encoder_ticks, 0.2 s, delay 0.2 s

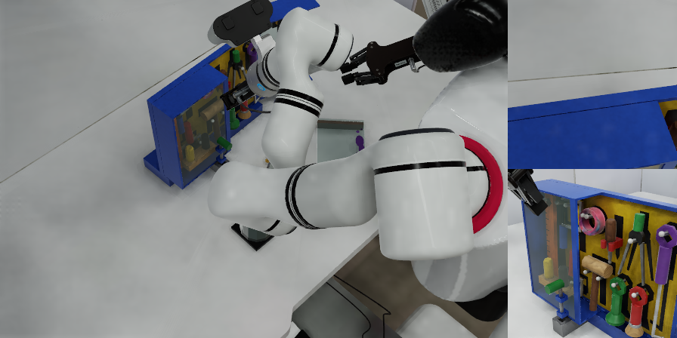R joints -6 96 -100 -83 -70 -47 90, 371 -170 165, 59 69 -42, 76 -65 0, 22. L joints -50 -117 110 103 -11 -100 -50, 431 63 223, 58 -7 -81, -12 -99 0, 0. Camera -146 582 1050, 43 -42 -80, -70 -72 0
1976,3138,914,1109,1252,1512,3072,22,1479,712,3295,3220,1920,916,1482,0

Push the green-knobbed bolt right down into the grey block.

1976,3138,914,1109,1252,1512,3072,22,1486,688,3357,3052,1947,1033,1390,0
